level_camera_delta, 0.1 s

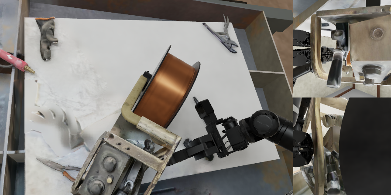R 212 665 105, -93 7 -37, 7 100 2, 0. L 169 683 -16, 50 5 86, 2 -100 5, 0. Camera 850, 24 89 39, 97 -26 0

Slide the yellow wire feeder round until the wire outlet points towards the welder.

R491494515502506503500 L480497514502500502500
